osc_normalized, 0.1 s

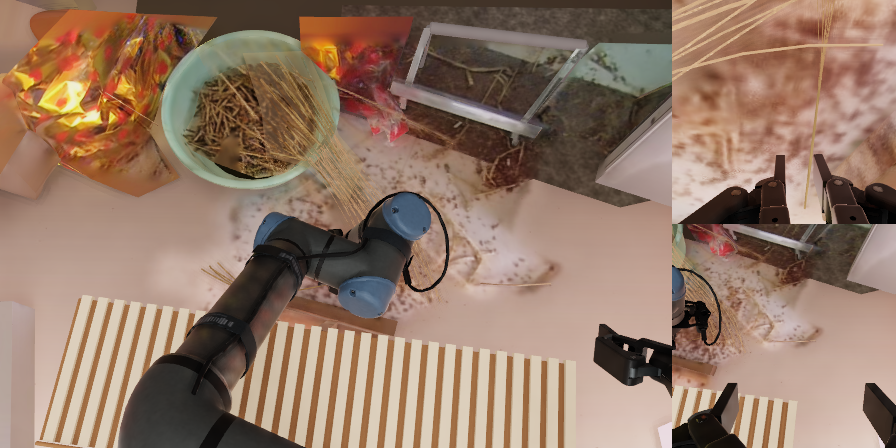R 369 -341 485, 49 1 -87, 1 -100 0, 88. L 535 28 35, -10 43 -90, -98 -22 0, 22. Camera 275 0 1135, 32 1 -95, 2 -100 0

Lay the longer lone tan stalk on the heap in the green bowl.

[0.000, 0.000, 0.000, 0.000, 0.000, 0.000, -1.00, -0.007, -0.004, -0.001, 0.004, 0.005, 0.000, 0.49]
